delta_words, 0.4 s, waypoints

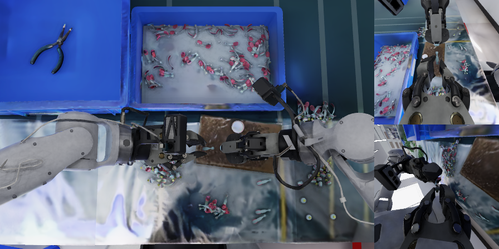R 78 750 72, -87 49 0, 49 87 0, 10. L 27 778 72, 93 37 -1, -1 1 -100, 8. Camera 898, 0 99 16, 100 0 0

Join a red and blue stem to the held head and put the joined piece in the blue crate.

R left 6 down 3 tipaway 0 close 10 L left 4 away 2 tipnear 1 ccw 1 close 8
